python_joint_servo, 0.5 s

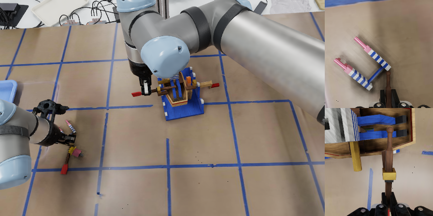R joints 116 -60 78 -104 -85 110, 536 58 151, -11 6 -99, -99 -10 10, 8. L joints -70 -96 -138 -34 86 27, 408 359 19, 4 -6 -100, -13 -99 5, 14. Camera 226 -16 698, 41 4 -91, -2 -100 -5
right.servo_j([2.022, -1.047, 1.354, -1.808, -1.486, 1.913])
right.gripper.move(0.008)
left.servo_j([-1.226, -1.677, -2.412, -0.602, 1.506, 0.471])
left.gripper.move(0.014)

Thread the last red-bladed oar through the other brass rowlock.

right.gripper.move(0.000)
left.servo_j([-1.226, -1.683, -2.415, -0.593, 1.506, 0.471])
left.gripper.move(0.000)
